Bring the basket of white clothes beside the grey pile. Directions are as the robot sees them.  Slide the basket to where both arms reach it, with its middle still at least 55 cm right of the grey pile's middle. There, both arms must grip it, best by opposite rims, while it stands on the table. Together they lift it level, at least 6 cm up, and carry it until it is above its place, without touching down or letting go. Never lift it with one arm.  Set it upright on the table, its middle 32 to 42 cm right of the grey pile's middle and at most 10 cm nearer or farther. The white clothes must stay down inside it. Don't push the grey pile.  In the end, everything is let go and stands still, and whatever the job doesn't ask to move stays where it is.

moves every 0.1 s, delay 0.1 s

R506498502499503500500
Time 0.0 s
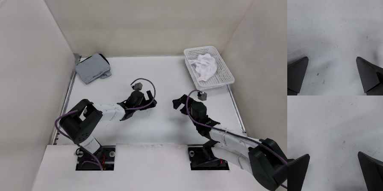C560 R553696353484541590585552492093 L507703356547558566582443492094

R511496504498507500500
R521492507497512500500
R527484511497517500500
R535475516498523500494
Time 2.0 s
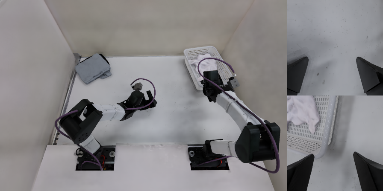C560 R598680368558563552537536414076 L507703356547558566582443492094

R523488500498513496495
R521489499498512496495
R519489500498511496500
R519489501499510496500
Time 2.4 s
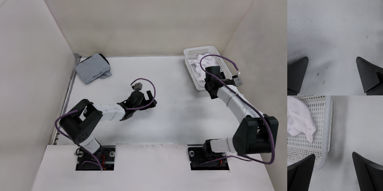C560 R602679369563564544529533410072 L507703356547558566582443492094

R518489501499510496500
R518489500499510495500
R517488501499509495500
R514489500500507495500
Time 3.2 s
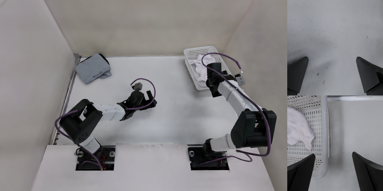C560 R606679370566565537521531407072 L507703356547558566582443492094

R509489500501503495500
R508491500501503496500
R506495498500502497500
R503497499
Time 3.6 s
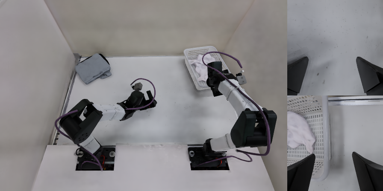C560 R608677370569563535520531407072 L507703356547558566582443492094

R501498500
hold
hold
hold
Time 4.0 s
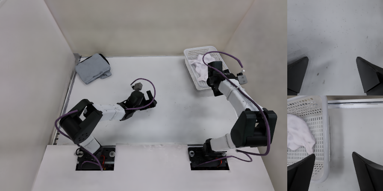C560 R609676370570562534519530407072 L507703356547558566582443492094

R503511510
R507522519
R508524521
R510529524
R510531524502497501500
R510532523502496501500
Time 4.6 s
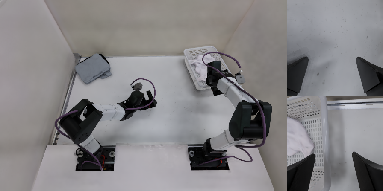C560 R612683375572562532517529406072 L507703356547558566582443492094

R509538520501496501500
R507539518501495502500
R504532516501495503500
R502526513501495503500
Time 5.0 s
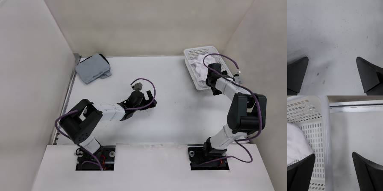C560 R617692380573561532517529406072 L507703356547558566582443492094

R499518510501495503500
R496514507501495503500
R495512504501495503460
R495512501500496503460
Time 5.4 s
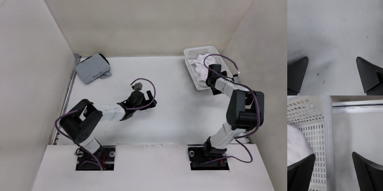C560 R619695383572560533517531406067 L507703356547558566582443492094

R495512499499496503460
R495512499498496503467
R494513498498496503472
R495512498498496502487
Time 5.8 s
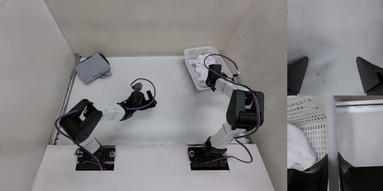C560 R619695384572560534518532407014 L507703356547558566582443492094

R495511497498497503487
R495511496498498503487
R494511494497495503490
R493511494497492503490
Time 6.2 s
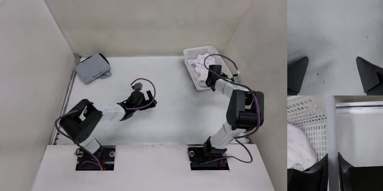C560 R619695384572559536520533408014 L507703356547558566582443492094

R491511493496486503490
R489510492495481503490
R486510493494475503490
R483510495493471503490
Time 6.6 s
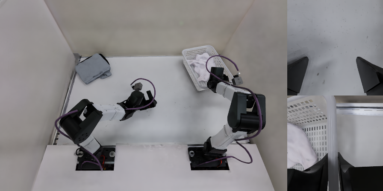C560 R619695384569557544527536411015 L507703356547558566582443492094

R480510498492468502490 L500494506500500501500
R477510501492466502490 L500488512501500502500
R473511504493466502490 L499478523502501504495
R471511505493466502490 L501467535504501505495
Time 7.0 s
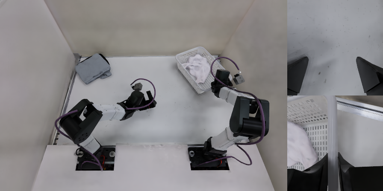C560 R619695385558558558547534419015 L506704356546560566583444493093

R473511502493472502490 L501468533504502504500
R472512502493472502490 L500471532503502505500
R471512503493472502490 L498478530501503508500
R474512501493476502490 L498484525500503507500
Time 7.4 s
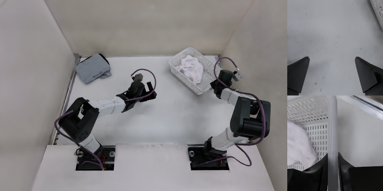C560 R615695388544558569564534431015 L506694366544558569584447491090

R472512503493474502490 L498480529502503507492
R470512506493473502490 L497479530502503507492
R473511505494476502490 L498482527502503507495
R470511508494475501490 L498478532502503507500
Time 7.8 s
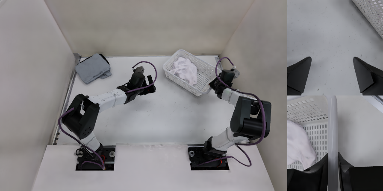C560 R611695390530558576576533444015 L506688375541560569587452489082

R467511510494474501490 L497478533502503507500
R469511508494477502490 L498482529501503506500
R468511509494476502490 L497481532502502506493
R467512507493477502490 L497484530501503507493
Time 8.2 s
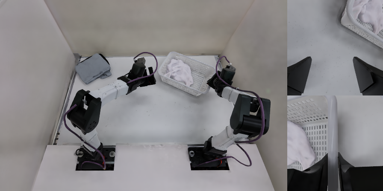C560 R606695393517558580585532458015 L505682385539560570589457487081

R468512506493479502490 L498484529502503506494
R470511504493482502490 L498486528502502505500
R472512501493484502490 L496490523501502505500
R473512499493486503490 L497491521501502504500
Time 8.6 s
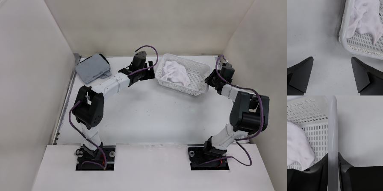C560 R603695397506558581590532470015 L505679393537561570591462486075

R474512498493487503490 L498491519501502504500
R476512497493489503490 L498492515501502503500
R477512497492490503490 L499491514502502502500
R478512496492491503490 L499492513502502502500
